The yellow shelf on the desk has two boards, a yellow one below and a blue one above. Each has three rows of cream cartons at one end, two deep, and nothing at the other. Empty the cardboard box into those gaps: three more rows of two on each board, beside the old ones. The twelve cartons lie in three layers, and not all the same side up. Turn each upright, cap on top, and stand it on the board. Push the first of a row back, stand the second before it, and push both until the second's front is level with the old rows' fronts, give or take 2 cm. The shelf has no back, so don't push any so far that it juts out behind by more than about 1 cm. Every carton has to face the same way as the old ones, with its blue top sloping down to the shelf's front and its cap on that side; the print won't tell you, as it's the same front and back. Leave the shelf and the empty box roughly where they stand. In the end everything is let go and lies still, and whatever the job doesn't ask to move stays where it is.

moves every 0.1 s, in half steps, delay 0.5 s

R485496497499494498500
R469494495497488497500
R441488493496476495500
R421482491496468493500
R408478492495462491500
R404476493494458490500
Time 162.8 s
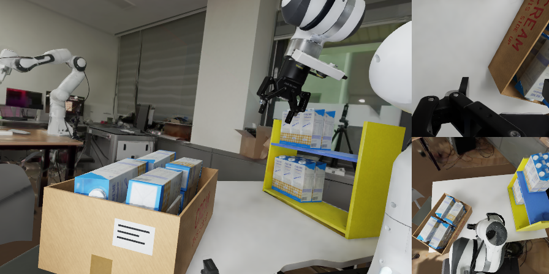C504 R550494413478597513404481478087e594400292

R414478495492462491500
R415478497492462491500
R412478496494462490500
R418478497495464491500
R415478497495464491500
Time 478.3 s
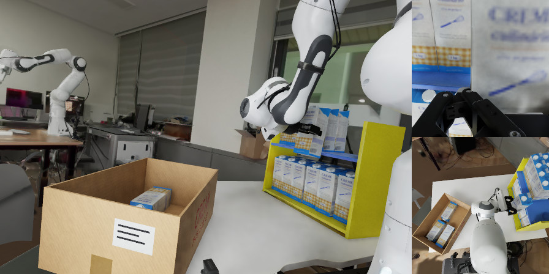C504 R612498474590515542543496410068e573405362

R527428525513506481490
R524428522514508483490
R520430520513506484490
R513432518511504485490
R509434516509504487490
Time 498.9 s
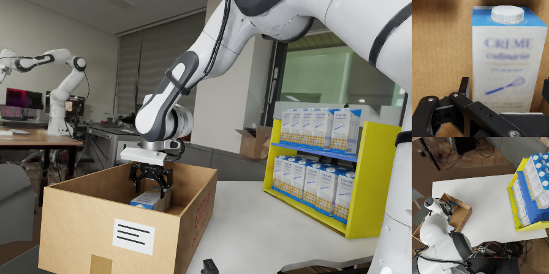C504 R461571434502600509402500517087e531434369

hold
hold
R495506507
R493512514
R492524518
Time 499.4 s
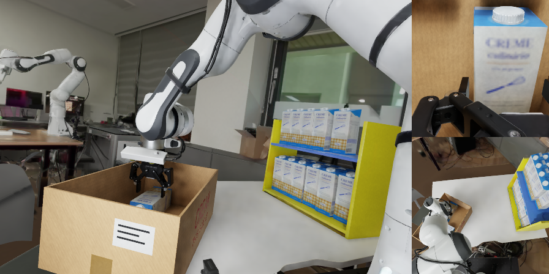C504 R461571434502600509402500517087e531433369

R490536522
R491552526
R489564530
R489572536
R486574539
R483570541
R482566540
R480550535504498505500
R481536530504498505500
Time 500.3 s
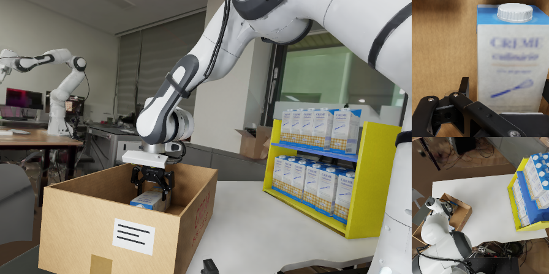C504 R463575435503600507402502518087e531436370

R481524527504498505460
R481518524504498505460
R484518522504498505460
R492522518503498503460
R492524518503498503460
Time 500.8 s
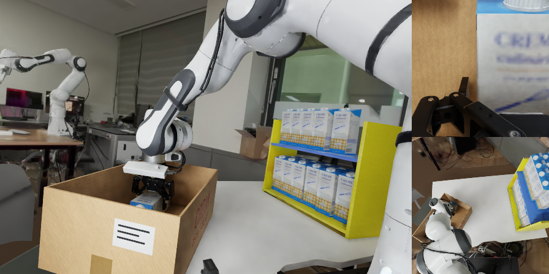C504 R463583437504600506402503518087e529443373

R493524517504498502460
R494524518504498502460
R494524518504498502460
R494526518
R493526517
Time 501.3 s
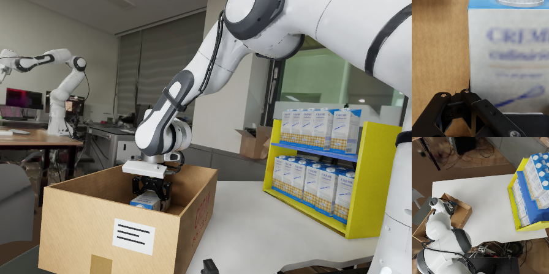C504 R462583438503600507402501518070e529443374

R493526517
R493526517
R496492514
R501460510
R501426510
R501392510
R501360510
R501336504
R503324500
R506324498
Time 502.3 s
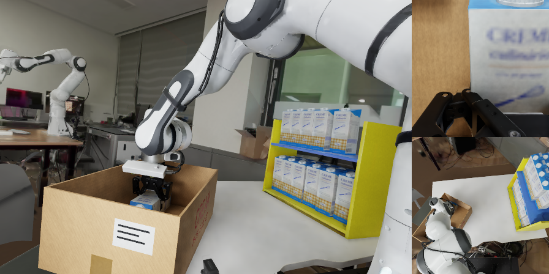C504 R462583439503600507402501518068e529443373

R506330495
R506334495
R508338493501498502490
R509340495501496502490
R520338499497492503490
